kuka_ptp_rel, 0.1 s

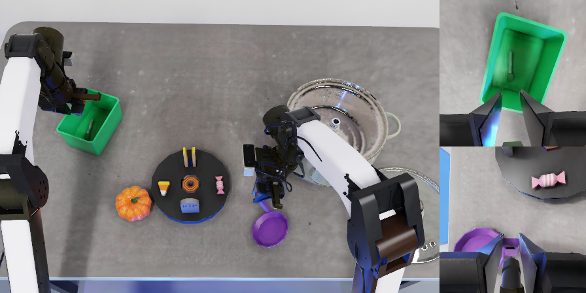R joints 21 111 84 -68 -26 -68, 293 -114 69, -26 36 -90, 96 0 -28, 19. L joints 2 136 139 -84 3 7, 486 314 117, 11 -3 -99, -9 -100 2, 23. Camera -39 -15 904, 48 -2 -88, -1 -100 1

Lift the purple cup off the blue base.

R: PTP_REL {A1 0.00, A2 0.03, A3 -0.05, A4 0.06, A5 0.00, A6 0.00}
R: GRIP(0.0)
